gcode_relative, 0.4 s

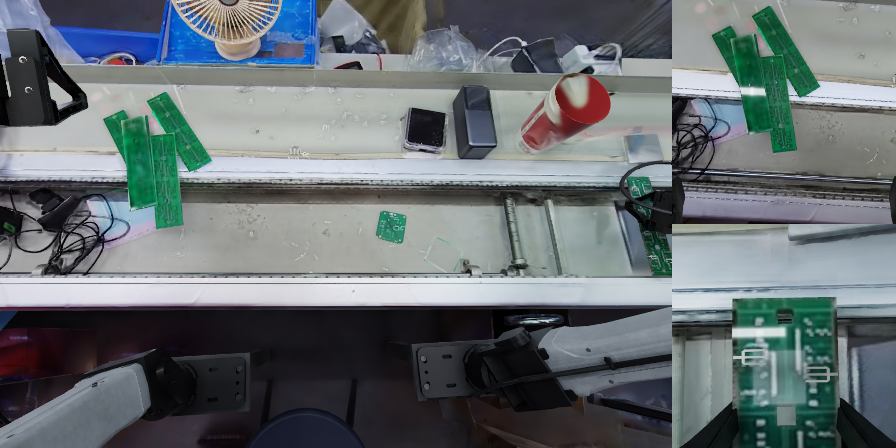R 253 -579 128, 49 -1 -87, -5 -100 -2, 44. L 278 279 419, 45 -1 -89, 2 -100 2, 98. Camera 65 10 684, 30 -5 -95, -5 -100 3

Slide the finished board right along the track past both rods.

T1 G91 G1 X0.2 Y-0.5 Z-9.5 A-0.1 B0.1 C0.2 S33.3
